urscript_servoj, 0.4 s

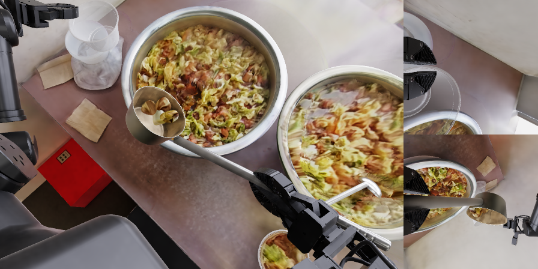R joints -87 -74 116 -128 -2 -19 10, 305 -25 380, 11 91 -40, 58 27 77, 20. L joints 1 27 55 -97 -11 61 -62, 347 677 266, 75 6 -66, 24 -95 18, 9. Camera 171 10 962, 21 19 -96, 67 -74 0
servoj([-1.5212, -1.2868, 2.0190, -2.2282, -0.0267, -0.3385, 0.1748]) # right
rq_move(208) # right
servoj([0.0135, 0.4760, 0.9622, -1.6889, -0.1921, 1.0728, -1.0742]) # left
rq_move(233) # left

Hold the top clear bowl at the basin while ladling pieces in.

rq_move(255) # right
servoj([0.1248, 0.5402, 0.7710, -1.7692, -0.1211, 0.9209, -1.2842]) # left
rq_move(255) # left
